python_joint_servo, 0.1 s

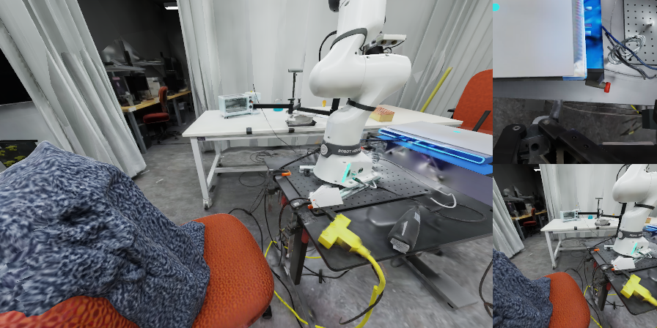R joints -109 22 -28 -89 -12 86 -49, 443 341 329, 0 -53 -85, -100 -5 4, 88. Camera -416 -478 390, 14 87 -48, 98 -19 -5
arm.servo_j([-1.911, 0.383, -0.487, -1.552, -0.212, 1.505, -0.863])
arm.gripper.move(0.088)

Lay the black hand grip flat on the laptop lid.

arm.servo_j([-2.025, 0.118, -0.475, -1.814, -0.257, 1.406, -0.673])
